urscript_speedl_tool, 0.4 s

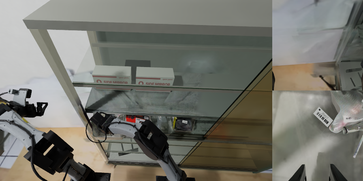R -147 827 451, -1 78 62, 99 -7 11, 28. L -506 584 421, 3 55 83, 100 1 -5, 98. Camera 877, 1 75 66, 100 -1 0

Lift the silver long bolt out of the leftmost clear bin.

speedl(in_tool([-0.028, -0.026, -0.018, 0.05, -0.25, 0.18]), a=5) # right
rq_move(181) # right
speedl(in_tool([0.000, 0.000, 0.000, 0.00, 0.00, 0.00]), a=5) # left
rq_move(0) # left
